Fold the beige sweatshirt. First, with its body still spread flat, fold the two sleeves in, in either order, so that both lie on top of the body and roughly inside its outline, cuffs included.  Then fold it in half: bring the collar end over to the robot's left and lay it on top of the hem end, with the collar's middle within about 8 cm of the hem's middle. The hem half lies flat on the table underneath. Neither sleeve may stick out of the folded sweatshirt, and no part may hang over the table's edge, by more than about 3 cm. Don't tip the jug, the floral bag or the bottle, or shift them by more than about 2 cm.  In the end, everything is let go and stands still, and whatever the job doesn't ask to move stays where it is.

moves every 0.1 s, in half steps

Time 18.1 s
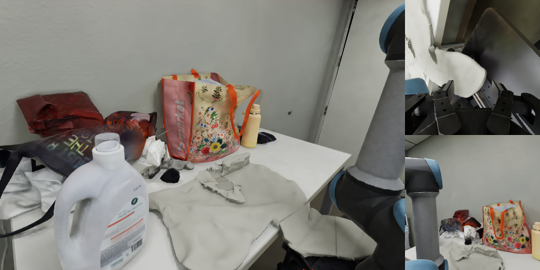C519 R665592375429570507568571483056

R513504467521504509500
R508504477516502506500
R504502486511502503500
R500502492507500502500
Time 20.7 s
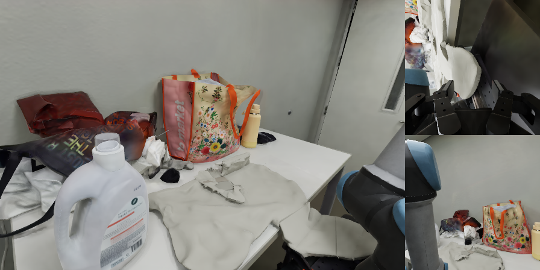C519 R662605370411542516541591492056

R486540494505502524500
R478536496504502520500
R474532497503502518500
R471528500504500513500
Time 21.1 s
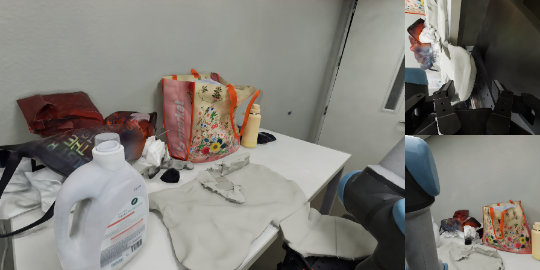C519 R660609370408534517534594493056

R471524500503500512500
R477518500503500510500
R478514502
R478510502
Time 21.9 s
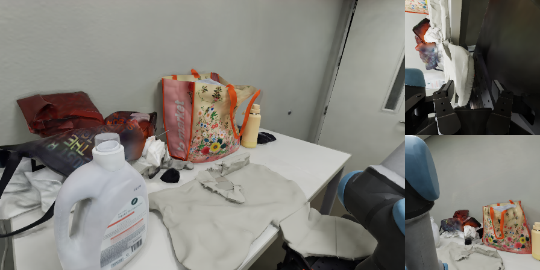C519 R654613371406528518528596494056

R482504503
R484502502
R486502502
R488502503
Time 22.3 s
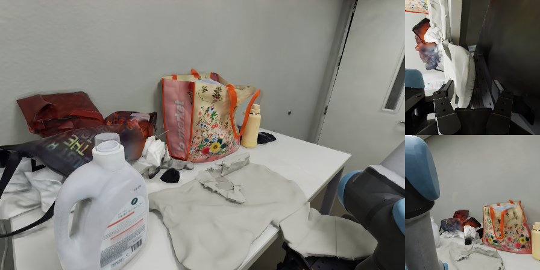C519 R652613371406528518527596495056

R490502503
R492502502
R492502502
R494502502
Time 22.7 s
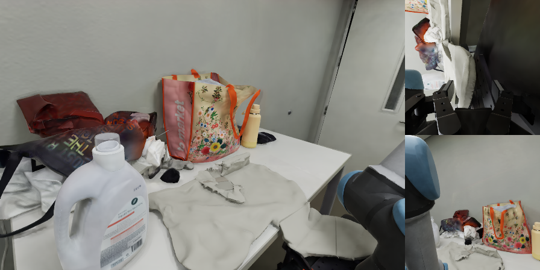C519 R650613371406528518527596495056

R494500502
R494500502
R494500502
R494502502
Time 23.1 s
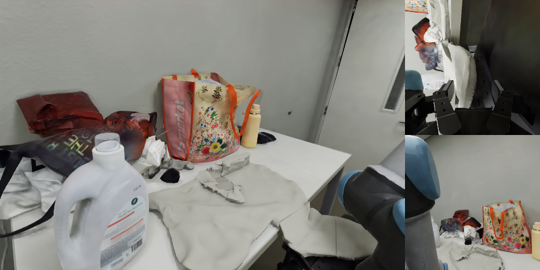C519 R649613371406528518527596495056

R494502500
R494502500
R494502500
R494500502
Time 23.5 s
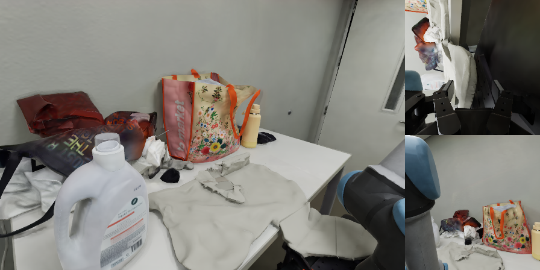C519 R648614371406528518527596495056

R496500501
hold
hold
hold
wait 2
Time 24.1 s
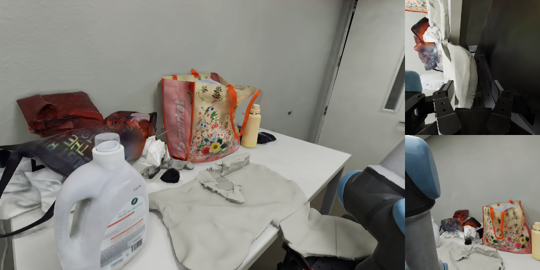C519 R648614372406528518528596495056

R502496499499500498460
R502490499499500498460
R500486500500500500460
R498482501
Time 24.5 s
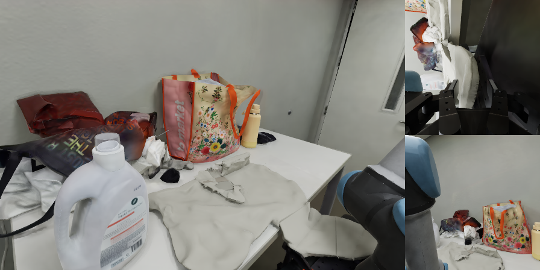C519 R648613372406529518529596494035

R496480501500500500460
R494480502500500500473
R494478500500500500484
R494478500500500500484
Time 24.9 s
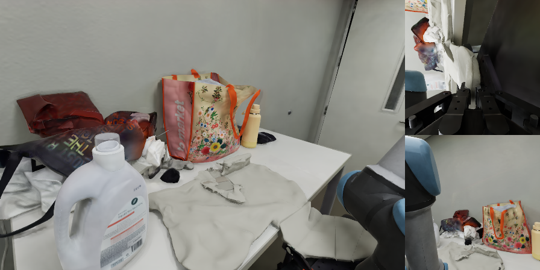C519 R647610372406529518529596494005

R494482500501500502494
R496488501
R498494501
hold
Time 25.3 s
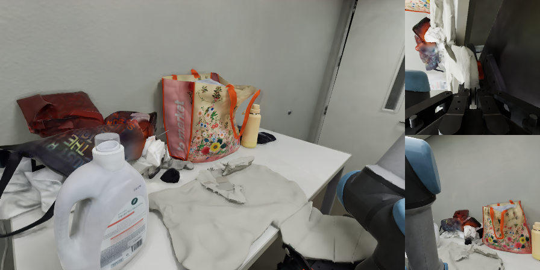C519 R647609372406529518529596494004

hold
hold
hold
hold
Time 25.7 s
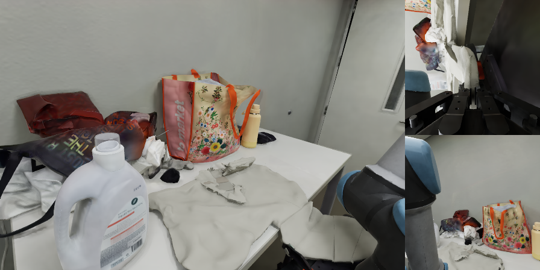C519 R647609372406529518528596495004

hold
hold
hold
hold
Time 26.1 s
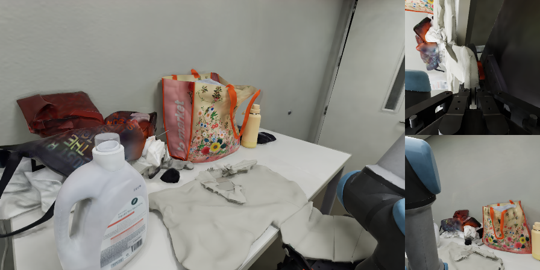C519 R647609372406529518528596495004

hold
hold
R495470504487500491496
R490440507472500483496
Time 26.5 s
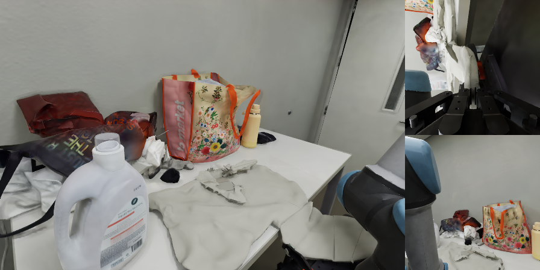C519 R647608372406530517529596493004

R483410513460500476496
R478392519452500470496
R473396522449500469496
R472404525447500467496
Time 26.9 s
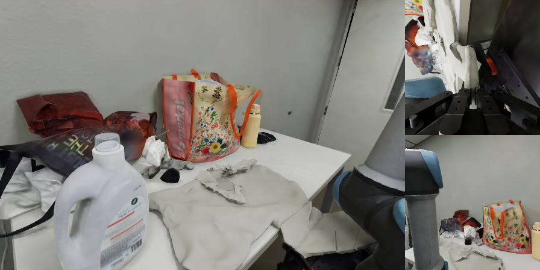C519 R645598374409540512538590479004

R470418527446502465496
R470426532446502465496
R470432534446502465496
R469436536446502465496
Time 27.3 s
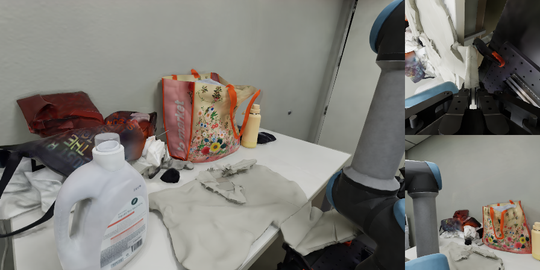C519 R641587378417555500550575458004

R467440537446504465496
R467442538446504463496
R466446541446504463496
R464448541446504463495
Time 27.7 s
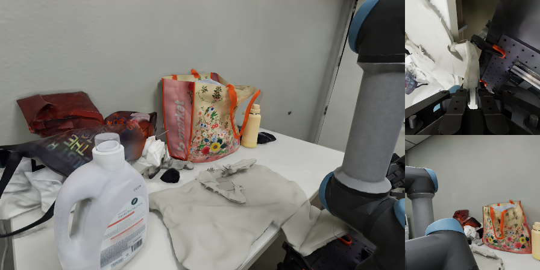C519 R637581382425565487559556442006

R466456541451504466494
R467462538456504469494
R469468536461504472494
R476476526471502479495
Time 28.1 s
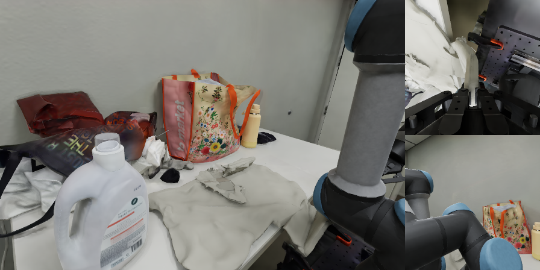C519 R634576387434571474565536432004

R478480525474502481496
R478480525474502481496
R477480527471504479496
R482484524476502482496
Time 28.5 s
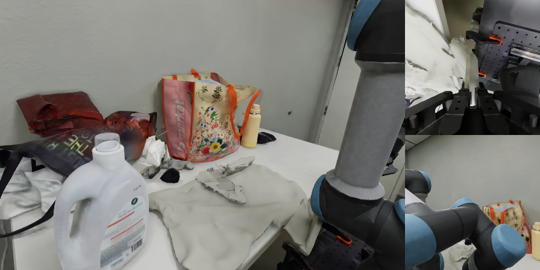C519 R631574390440572467566523429004

R480484524474502482496
R481484526472502481496
R477482529469502480496
R482486524476502482496
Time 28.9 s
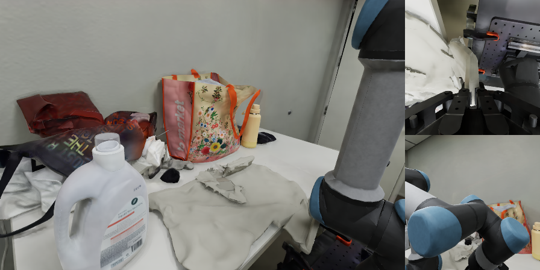C519 R628572393445572459567509426004

R481486526476502482496
R479486527476504482496
R477486529474504481496
R481488526476504482496
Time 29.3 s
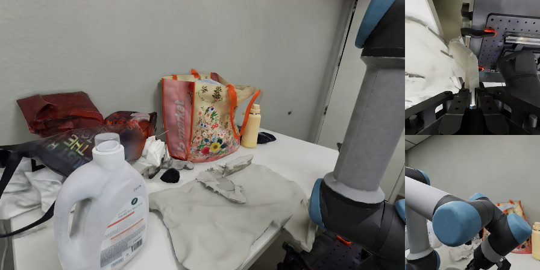C519 R626570396449572453566498425004

R479488529476502482496
R478488531476502482496
R476488534476502482496
R475488536476502480496
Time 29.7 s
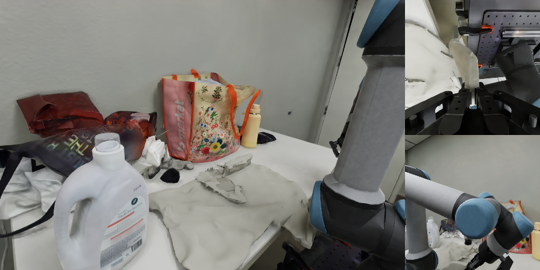C519 R624569399454570446565486425004

R473490537476504480496
R474492539476504480496
R474492539474504481496
R474492539474504481496
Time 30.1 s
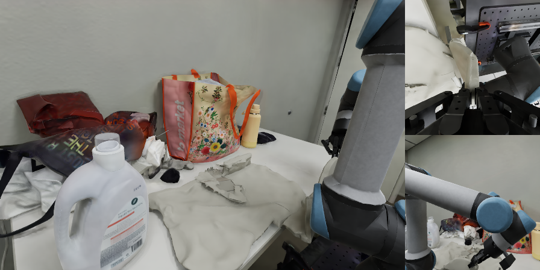C519 R620568404459567439562471427004

R474494539474502481496
R474496539476502480496
R474498539475502478496
R474498539476502480496
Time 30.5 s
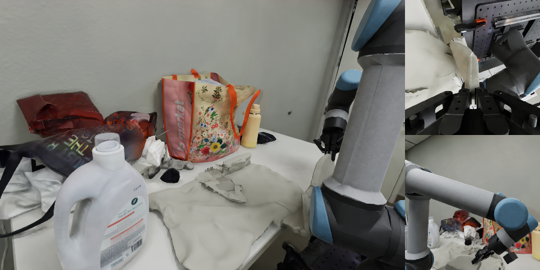C519 R617567409463564432559459430004

R474502539476502480496
R474504539476502480496
R474506539475502478496
R473506537475502478496
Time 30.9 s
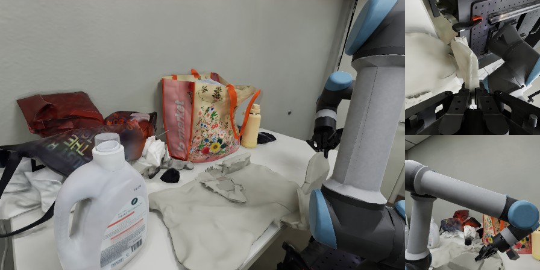C519 R614567414468559426554447435004

R473508537475502478496
R471510537475504478496
R471510537476504480496
R472512539476504480496
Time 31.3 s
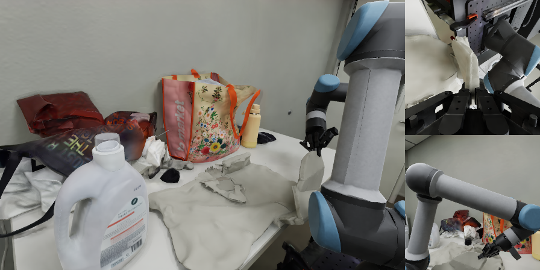C519 R610568418472553420548436440004

R474514539477502479496
R473516537477502477496
R473516537477502477496
R473518537477502477496
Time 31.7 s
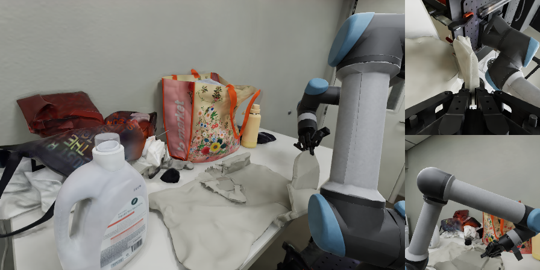C519 R607570423475548416542427446004

R481514528482502482496
R481516526482502482496
R481518526484502482496
R479520529482504480496
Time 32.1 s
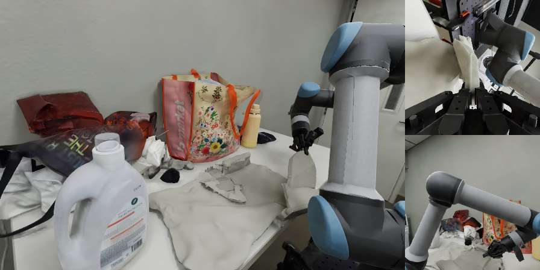C519 R605572426478543413536421451004

R478522531481504478496
R482518526484502482496
R481520526484502482496
R481522526484502482496
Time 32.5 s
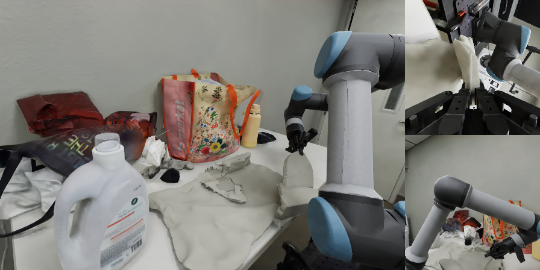C519 R602575429480538410528414457004

R479524527484504480496
R477526529481504478496
R482522524484504482496
R482524526489502482496
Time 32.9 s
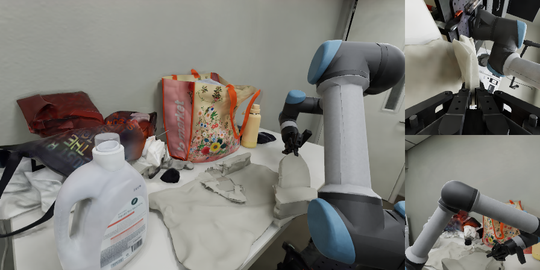C519 R600577432482534408521410462004

R482524526492502486496
R481528528496502487496
R480530531496502487496
R480532531498502486496
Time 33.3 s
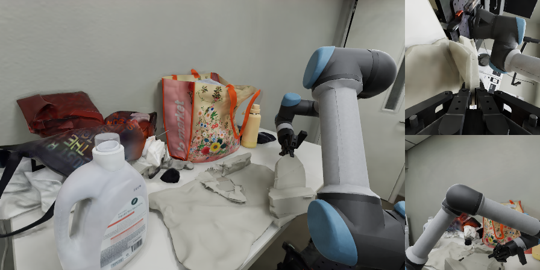C519 R597581436483532407515407465004

R480532533498502486496
R480532531498502486496
R484526525499502488496
R486526523500502492496
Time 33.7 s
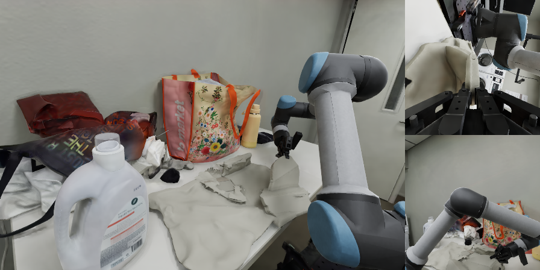C519 R595584439484532407510406466004

R489528520502502493496
R488528518503502495496
R490528517505502496496
R492528515505500496496
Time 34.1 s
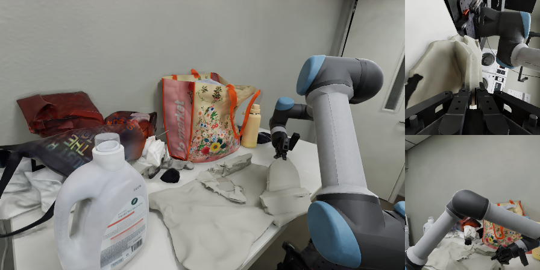C519 R594587442484533407507407465004

R494526514
R494526514
R495522512503500497496
R495520512
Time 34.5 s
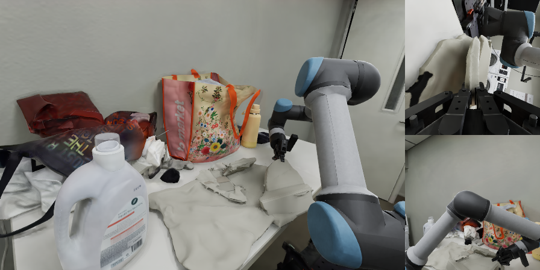C519 R593590443484535408507407464004

R495518510
R496516509503502497496
R496516509
R498514509
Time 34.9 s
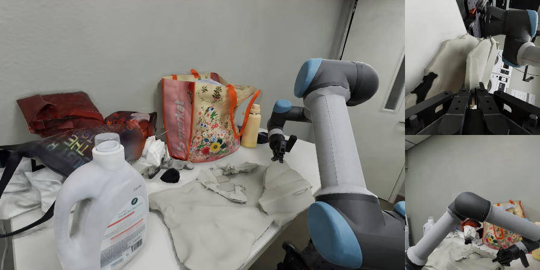C519 R592591444484536408506407463004

R498514507
R498512507504500499496
R498512507
R498512507
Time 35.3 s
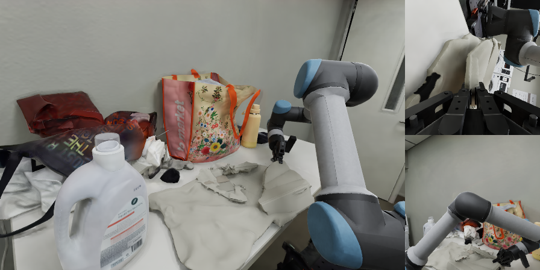C519 R592593445484536408506407463004

R498512507
R498512507
R498510507
R498510507503500497496
